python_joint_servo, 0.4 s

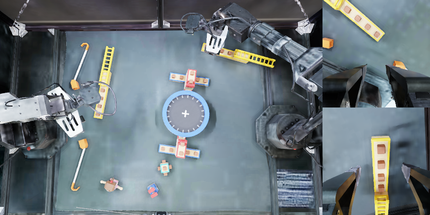R joints -52 20 4 0 65 -34, 335 -198 57, 0 -1 -100, 96 -29 1, 61. L joints 16 -27 41 0 76 -15, 54 276 151, 1 0 -100, -87 -50 -1, 29. Camera 0 -7 853, 11 1 -99, 0 -100 -1
right.servo_j([-0.907, 0.348, 0.077, 0.004, 1.129, -0.600])
right.gripper.move(0.061)
left.servo_j([0.280, -0.474, 0.712, 0.005, 1.326, -0.262])
left.gripper.move(0.029)

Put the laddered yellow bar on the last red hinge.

right.servo_j([-0.902, 0.401, 0.076, 0.006, 1.080, -0.599])
right.gripper.move(0.062)
left.gripper.move(0.030)
